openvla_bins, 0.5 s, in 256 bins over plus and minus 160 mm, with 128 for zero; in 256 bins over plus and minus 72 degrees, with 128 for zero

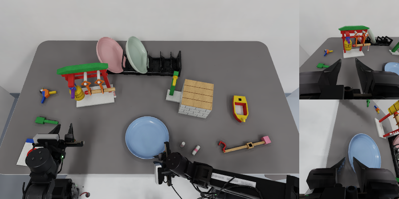R 26 252 807, -61 3 79, -6 -100 -2, 22. L -317 102 719, -1 -69 72, 100 -1 1, 40. Camera 880, 1 -45 -89

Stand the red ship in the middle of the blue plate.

172 109 128 117 139 144 255 128 128 128 128 128 128 118
